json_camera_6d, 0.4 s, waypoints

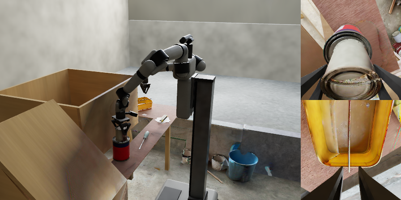R -49 -72 2450, 0 94 34, -47 -31 83, 25. L -174 188 1631, 2 94 34, 60 26 -75, 74. Camera 919, 0 -94 -34
{"right": {"position": [-0.049, -0.072, 2.450], "rotation": [-0.880, 0.160, -0.447, -0.475, -0.306, 0.825], "gripper": 0.025}, "left": {"position": [-0.174, 0.188, 1.631], "rotation": [0.798, -0.216, 0.563, 0.603, 0.260, -0.755], "gripper": 0.074}}

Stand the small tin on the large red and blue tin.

{"right": {"position": [-0.049, -0.072, 2.450], "rotation": [-0.880, 0.160, -0.447, -0.475, -0.306, 0.825], "gripper": 0.026}, "left": {"position": [-0.176, 0.186, 1.630], "rotation": [0.798, -0.213, 0.563, 0.602, 0.261, -0.755], "gripper": 0.090}}
